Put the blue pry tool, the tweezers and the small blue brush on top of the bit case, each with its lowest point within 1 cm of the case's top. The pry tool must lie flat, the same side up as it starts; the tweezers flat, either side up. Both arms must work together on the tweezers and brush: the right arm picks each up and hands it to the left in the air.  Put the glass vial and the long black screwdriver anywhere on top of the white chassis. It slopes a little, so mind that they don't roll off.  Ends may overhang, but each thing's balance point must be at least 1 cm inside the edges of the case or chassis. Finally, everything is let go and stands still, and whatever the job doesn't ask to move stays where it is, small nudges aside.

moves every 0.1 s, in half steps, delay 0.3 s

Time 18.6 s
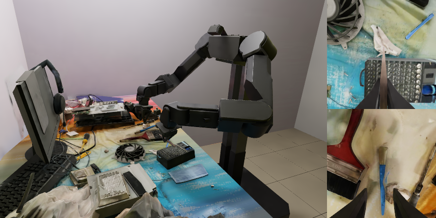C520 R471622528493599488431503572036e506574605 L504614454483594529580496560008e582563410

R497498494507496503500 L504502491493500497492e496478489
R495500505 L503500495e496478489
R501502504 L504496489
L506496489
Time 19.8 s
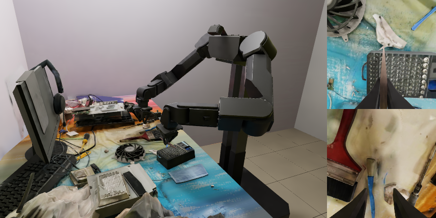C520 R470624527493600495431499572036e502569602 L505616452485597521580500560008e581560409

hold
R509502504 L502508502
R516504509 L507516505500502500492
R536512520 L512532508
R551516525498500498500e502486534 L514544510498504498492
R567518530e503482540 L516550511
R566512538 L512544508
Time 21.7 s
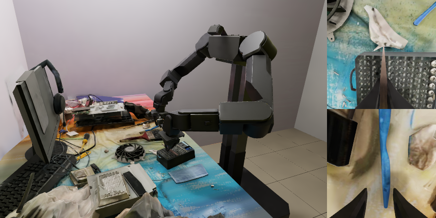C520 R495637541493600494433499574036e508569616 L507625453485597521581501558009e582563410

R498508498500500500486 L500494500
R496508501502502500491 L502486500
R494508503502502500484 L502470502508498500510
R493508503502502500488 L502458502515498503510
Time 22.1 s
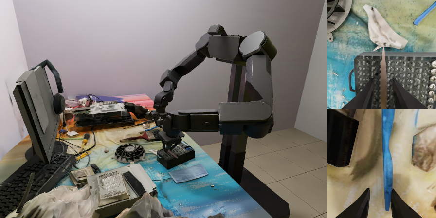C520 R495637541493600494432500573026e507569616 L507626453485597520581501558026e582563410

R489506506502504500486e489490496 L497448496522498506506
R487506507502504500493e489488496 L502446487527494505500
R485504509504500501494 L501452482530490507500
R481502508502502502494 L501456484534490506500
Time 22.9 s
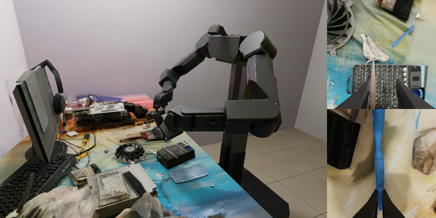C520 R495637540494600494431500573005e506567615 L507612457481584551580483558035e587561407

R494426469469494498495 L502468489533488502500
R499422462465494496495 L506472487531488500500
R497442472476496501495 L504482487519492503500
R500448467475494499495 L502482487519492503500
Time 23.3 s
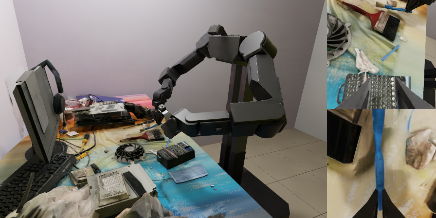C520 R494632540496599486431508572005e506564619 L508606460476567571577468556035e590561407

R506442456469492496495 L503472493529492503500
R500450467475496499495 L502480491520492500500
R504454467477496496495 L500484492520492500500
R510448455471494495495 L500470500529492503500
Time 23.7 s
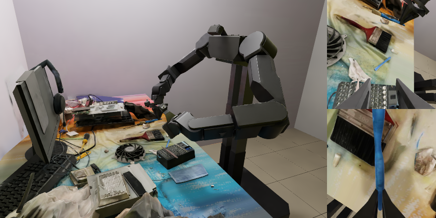C520 R494621534500594467428523565005e507562624 L508601461472551581575459552035e592562407

R505454462475494499495 L499482496520492500500
R507454460475494497495 L502482500523494502500
R511450449468492494495 L499470504531492504500
R504460458475496497495 L496484503521494502500
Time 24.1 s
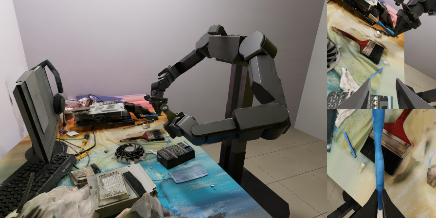C520 R495612527503587451426535558005e508562625 L508597462468536588573451547035e594564407

R505460452475496497495e510526486 L498482511523496502500
R515452440466492494495 L494470513531492504500
R509460449473494495495 L498482511523494502500
R504464455477496496495 L498482513525496501500
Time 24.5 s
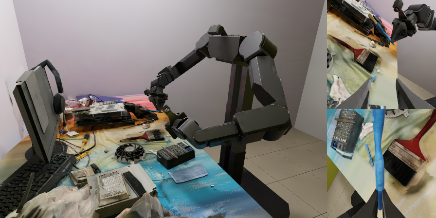C520 R496604520507578438424545547005e509563625 L508593463464520591572444541035e596566409

R504456444470494493495 L492470514531494504500
R505462450475494495495 L494482513523496502500
R505468450475496495495 L496484513523496502500
R506460444468496494495 L492474512531492504500
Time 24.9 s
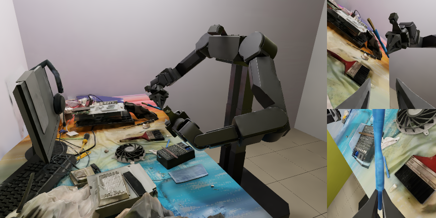C520 R498596511513565425423555533005e510567623 L508588465460502592572438532035e596569411

R507468450477496494495 L494484513523494504500
R507472452478494494495 L495486515523496502500
R503470453475496495495 L491478508525494503500
R503470449474498493495e510538455 L492482510525494503500
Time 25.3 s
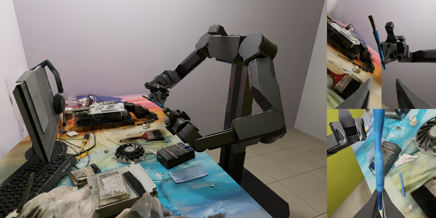C520 R500589501518549415424562519005e510571618 L507585469457485589572434523035e596574414

R506482466485498495495e511528470 L495490507516496501500
R503488473487498494495 L496490503511498502500
R501486473487498496495 L494486499513496502500
R500486469487498494495 L492486501514496501500
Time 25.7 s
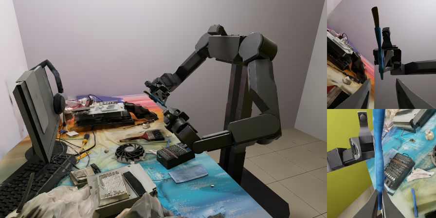C520 R502584493523536410425565507005e511575612 L506582472455471584572432515035e595578418

R503484471487498496495 L496490503513498502500
R500488478489500496495 L496492501509498502500
R499490484491500498495 L496494499506496501500
R501490482491500498495 L496494499508496500500
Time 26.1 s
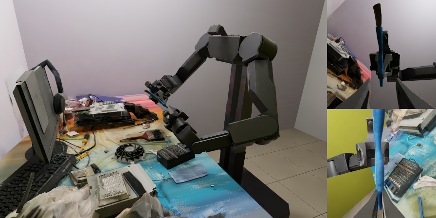C520 R503583489526529408425567500005e511578608 L505581473454465581572432511035e595580420

R502490479491498498495 L498490500509498502500
R504488477491498496495 L496490503509498502500
R499492484493500497495 L496492499506498501500
R498492490 L497494494
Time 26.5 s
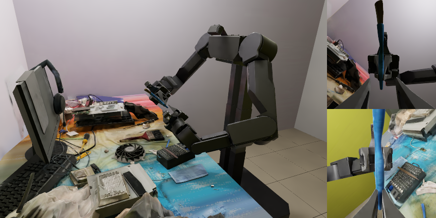C520 R503582487527525407426567497005e511579606 L505581474453461579572431509035e595581421

R499492494 L499494494
R499492494 L499494494
R499492494 L499494494
R501494494 L499494494
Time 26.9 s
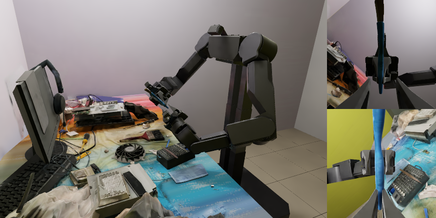C520 R503582485527523407426567495005e511580604 L504580474453459578573432507035e594582422

R501496496 L499496496
L500498498
hold
hold
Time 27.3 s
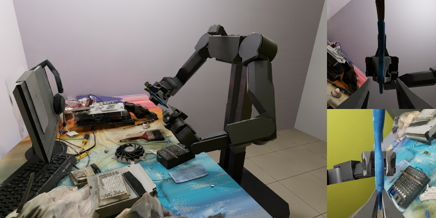C520 R503581484527522406426568494005e512580603 L504580474453458578573432507035e594582422

L496494503
L494492509
L486482523
L481472538500502502500
L479462549503504504500
L479456549503506506500
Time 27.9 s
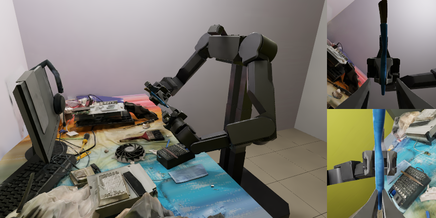C520 R503581484527521406427568494005e512580603 L503580474451459577571430508035e594582422

L483462540501504506500
L488472533
L496480521
L497484515
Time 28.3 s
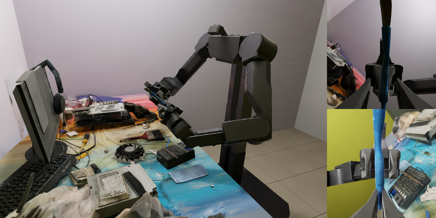C520 R503581484527521406427568494005e512580603 L498576480451458576570429507035e591584424

L498488513498502502486
L498490513498502502486
L501490514501504504471
L500494512501502504480
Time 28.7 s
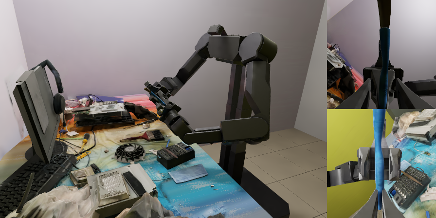C520 R503581484527521406427568494005e512580603 L497574482451458576570429507032e590584425

L498496513499502504493
L498498513498502502494
R500500500500500500525 L498498513500502502494
R500500500500500500525 L500496512
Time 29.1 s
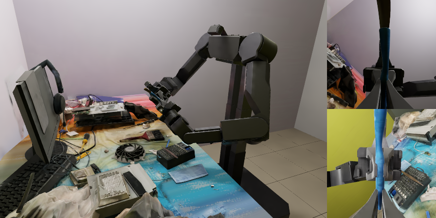C520 R503581484528521406427568494005e512580603 L497574483451458576571429507007e590584425

R500500500500500500519 L498498513
L500498510
L499498506
L499498504
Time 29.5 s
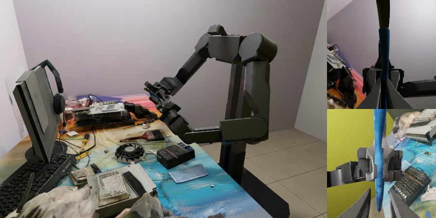C520 R503581484528521406427568494027e512580603 L497574483451458576571430507007e590585426

hold
hold
hold
R498498509 L503502495496502499494
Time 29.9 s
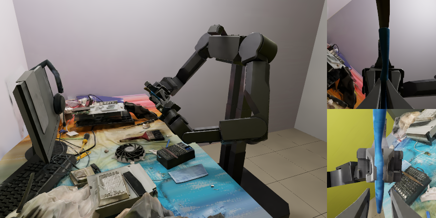C520 R503581484528521406427568494028e512580603 L497573484452458577571430506007e589585426

R495498517 L505504493490502500494
R491500536508504500524 L509510482482504499494
R487504551515506503524 L516518475473504497494
R493506560522506506513 L519522462464504494494
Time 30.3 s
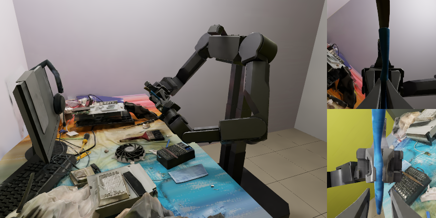C520 R503580484528520406427568493028e512580604 L497573484453458578572431507007e589584426

R501510557528508507500 L526522465461508497494
R512518551530508511500 L525520469459508498494
R518528543533508512500 L523522469461508497494
R527536536534508508500 L527522469461508497494
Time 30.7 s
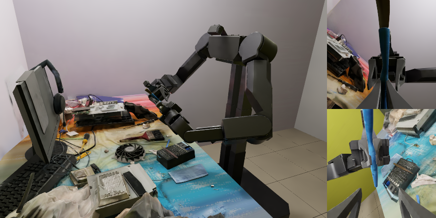C520 R501583493522533408427568507051e512577611 L499578481455475586571432517007e590579420

R532538531534508508500 L525524469459506498494
R531540527534506510500 L527522469461508497494
R531542523534506508500e496502489 L525522471461510497494
R526540520534508508500e492506479 L523526471459508498494
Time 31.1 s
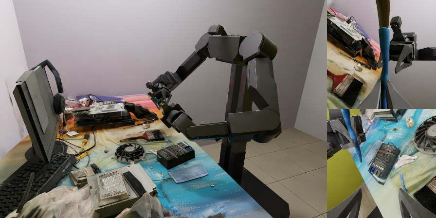C520 R501590501511555417426559530051e512574616 L503583476460502592571437532007e592572413

R529538511532508506500 L525524471463508497494e517474481
R538540505532504506500 L527524472463508497494
R527540505532504506500 L521524474463506497494
R525542503532504506500 L521518472461508499494
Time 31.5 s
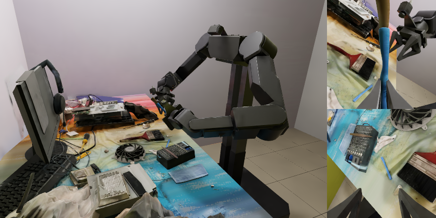C520 R504602507500576435427544553051e511574613 L507590471466529589572447545007e594565408

R521546504534508508500 L521520472461508499494
R519550503536508506500 L526526477463508497494
R514554501536508506500 L526530477461508497494
R504550501532508508500 L524528477461508497494
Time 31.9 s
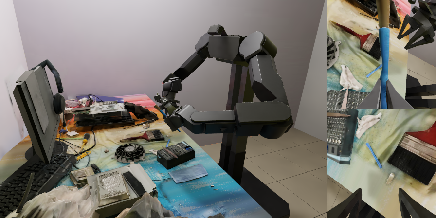C520 R508611509492589456431526567051e507575603 L510596466472554579574459554006e595561406

R502544502530506507500 L525526479463508497494
R498532502522504506500e474474448 L523526479463510497494
R494520499513502506500e474472460 L523528479463510497494
R493508503509498504500 L516514489479504498494
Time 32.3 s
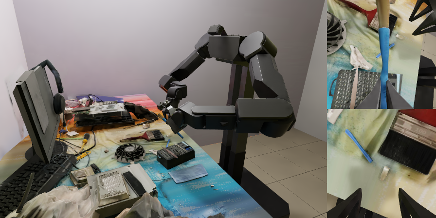C520 R511621510486597479436508576051e502574590 L513604461477575562576474560006e595559404

R494502501 L515512495483504497494
L514520489475506497494
L513520493477506498494
L508508500488504500494
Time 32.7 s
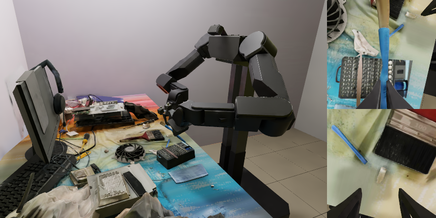C520 R511624510483598487437500578051e499571583 L515609458481587545578486561006e594558404

Re487482494 L509506502492504500494
Re486482492 L506510501487504498494
R496494499 L507512505487506498494
L506510509488506500494
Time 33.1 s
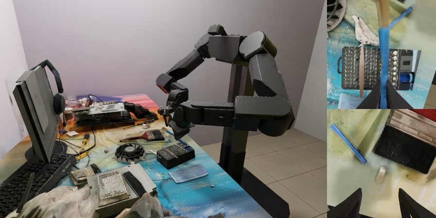C520 R511624510484598487437500578051e499570583 L517613455483593533579493560006e593558404

R504502501 L505510507488506500494
L506508509492504500494
L504504509
R504500501 L504498509
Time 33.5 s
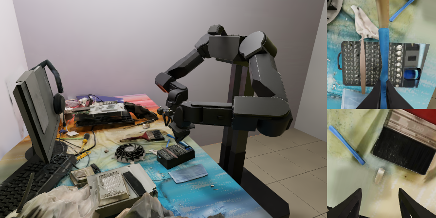C520 R510624510483598488437498577051e498568582 L518615454484596524581499559006e592558405

L503498507
L503498507
L503498507
L503500506
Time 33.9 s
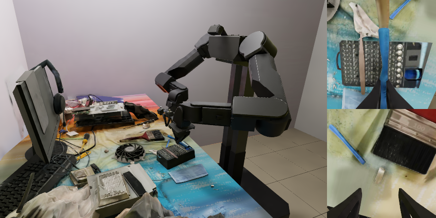C520 R511624510483598488437499577051e498568582 L518616454485597521581500559006e591559405

hold
hold
hold
R502508500 L500510502
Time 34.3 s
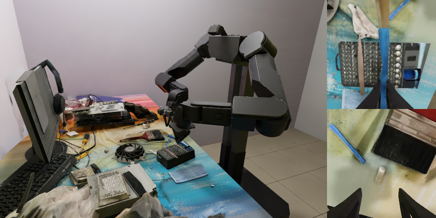C520 R511624510483598488437499577051e498568582 L518616455485597521581500558006e591559405

R502516498 L499518504
R506534499 L499532504
R508548499 L500546502
R511558502503504495500 L504552499
R504554499 L504546497
R500542500 L503530493
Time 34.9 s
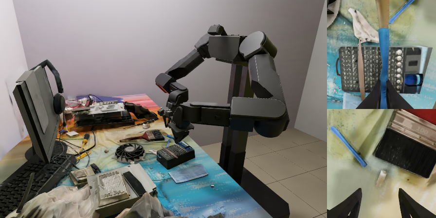C520 R511627509482597486435499576051e499570582 L517618457483596521582502557006e590560406

R500534502 L504520491
R498520500 L502514491
R496514503 L503514493
R498510502500502500490 L503512493
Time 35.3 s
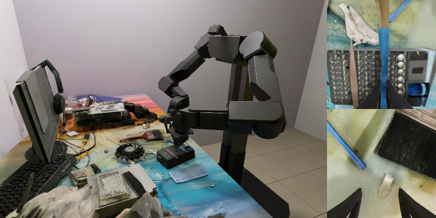C520 R512635509483598487436499577051e503575582 L517624458484596522582501557006e590562408

R498510502500504498490 L505512493
R499512504502504498483 L505512493499498496523
R497510505502502500489 L505512493499498496523
R495510505502502500473 L503508493500500498518
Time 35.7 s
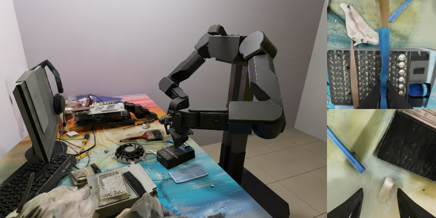C520 R512637509483598487436499577044e503576582 L517624457484596521582501558006e589563408

R493508505502504500478 L502504498
R491510508502504500480
R491508508502504500490
R492508510502504500491
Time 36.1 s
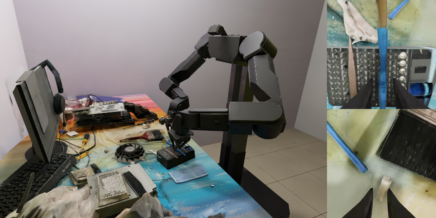C520 R512637508483598486435500576014e504577582 L517625457485597521582500558028e589563408

R492508510502504500491
R489506508 L502492500
R487502507 L502486498
R485492509502502500491 L500468502500506500506
R485484509502500502491 L497452507498510502506
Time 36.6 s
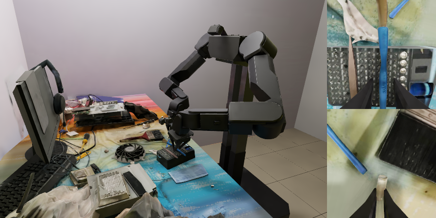C520 R512637508483598486436500577009e504576582 L517626456485597521582500558028e589563408

R469464518501492504491 L488442521497520505500
R456448527499484506491 L486442535496528503500
R442448539501484508491 L483460540494528503500
R443452541501482508491 L481472552499528504500e444478506
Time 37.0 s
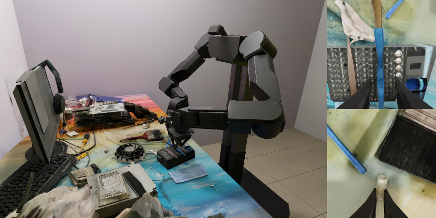C520 R511635508484598486434500575009e502574583 L518622457488597520584499554033e588562408

R448458538501482506491 L485480552498526502500e442474507
R443462543501484506491 L485482541494526501500
R435464543499484506491 L485488548496526501500
R427464544500484508491 L485494550498524500500
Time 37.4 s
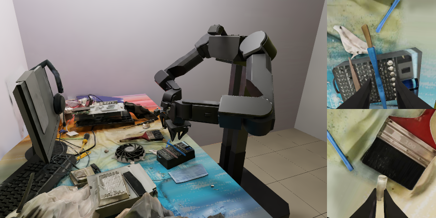C520 R502625513482597484424497565009e496564591 L516617464492598518592501538033e580559408

R445474533501494508491 L486496525498514500500e461478507
R445478531501494506491 L485498519498512500500e459472508
R443478531499484504491 L483500517494518499500
R416470550500488510491 L482504536494522499500
